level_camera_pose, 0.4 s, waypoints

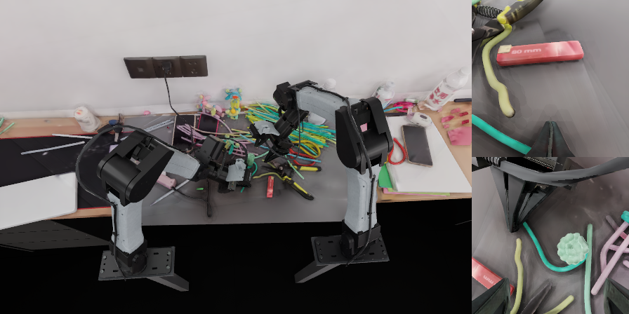R 80 776 461, -56 75 -34, -40 12 91, 68. L 28 847 374, 81 58 -10, -18 8 -98, 0. Camera 861, -1 87 49, 100 1 0
R520694365444575466460512591068 L507712344581558490482508402000

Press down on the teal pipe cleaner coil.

R524680371441576473459501591068 L505695348586552496483521404000
